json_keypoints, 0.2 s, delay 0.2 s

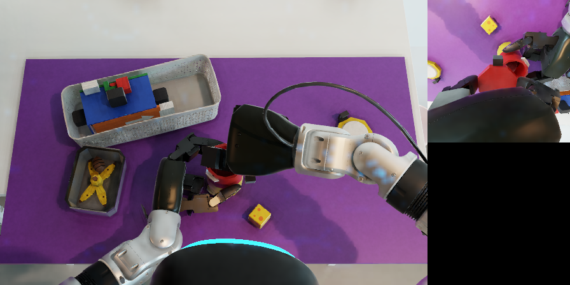R 282 -8 139, 16 7 -99, -21 98 3, 55, tips -32 50 137, -33 114 128, -56 41 57. L 285 20 72, 38 -92 -13, 92 39 -2, 54, tips 7 52 133, 7 116 137, 44 42 57. Camera 13 6 855, 37 4 -93, 8 -100 -1
{"right": {"points": [262.6, -15.9, 256.8, 289.3, -44.3, 137.3, 273.8, 28.8, 139.8], "thumb": [-31.8, 50.0, 136.8], "index": [-33.4, 114.2, 128.4], "middle": [-56.4, 40.5, 56.8]}, "left": {"points": [239.3, 129.6, 88.1, 319.0, 33.9, 71.7, 250.7, 5.4, 73.3], "thumb": [6.5, 51.8, 133.4], "index": [7.3, 115.7, 136.7], "middle": [43.5, 42.3, 57.2]}}

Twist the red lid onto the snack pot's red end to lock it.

{"right": {"points": [250.7, 6.7, 241.9, 276.5, 2.3, 123.8, 268.0, 32.1, 124.9], "index": [-33.5, 114.6, 128.4]}, "left": {"points": [239.3, 129.5, 88.1, 298.9, 25.4, 72.2, 270.9, 13.7, 72.8], "middle": [43.5, 42.3, 57.1]}}
